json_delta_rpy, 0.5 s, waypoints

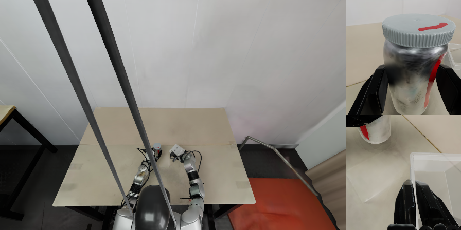R 419 -63 58, 49 54 -68, 80 -59 10, 4. L 439 49 86, 91 -40 -13, -40 -92 3, 51. Camera -79 -41 1030, 67 0 -75, 4 -100 3

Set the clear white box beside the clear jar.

{"right": {"position": {"x": -1.4, "y": -54.3, "z": 0.9}, "rotation": {"roll": 1.4, "pitch": 0.2, "yaw": -6.1}, "grip": 0.00}, "left": {"position": {"x": 6.8, "y": -56.8, "z": -6.1}, "rotation": {"roll": 0.8, "pitch": -0.6, "yaw": 0.2}, "grip": 0.13}}
